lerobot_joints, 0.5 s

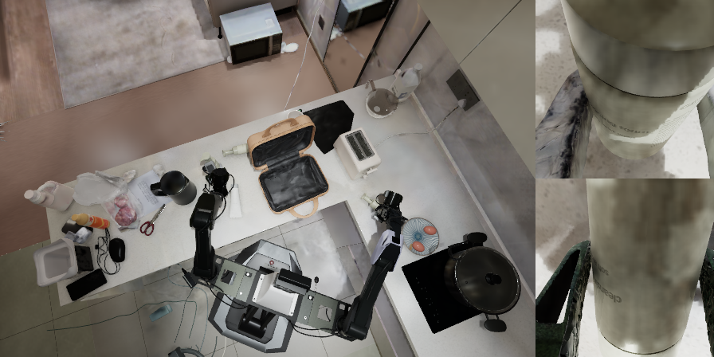R joints 0 148 -128 41 -10 108, 549 -361 31, 34 -16 -93, -87 32 -37, 48. L joints 12 117 -46 -42 23 -26, 448 485 108, 65 52 -55, 68 -72 12, 48. Camera 118 85 1426, 27 10 -96, 34 -94 0
{"right_j1.pos": -0.1, "right_j2.pos": 148.4, "right_j3.pos": -128.0, "right_j4.pos": 40.9, "right_j5.pos": -9.5, "right_j6.pos": 108.5, "right_grip.pos": 47, "left_j1.pos": 11.5, "left_j2.pos": 117.1, "left_j3.pos": -46.4, "left_j4.pos": -42.0, "left_j5.pos": 22.5, "left_j6.pos": -26.3, "left_grip.pos": 47}

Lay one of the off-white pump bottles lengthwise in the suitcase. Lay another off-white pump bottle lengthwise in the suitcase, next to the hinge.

{"right_j1.pos": -0.1, "right_j2.pos": 148.4, "right_j3.pos": -128.0, "right_j4.pos": 40.9, "right_j5.pos": -9.5, "right_j6.pos": 108.5, "right_grip.pos": 4, "left_j1.pos": -3.9, "left_j2.pos": 105.8, "left_j3.pos": -53.9, "left_j4.pos": -13.5, "left_j5.pos": 23.6, "left_j6.pos": -53.9, "left_grip.pos": 2}
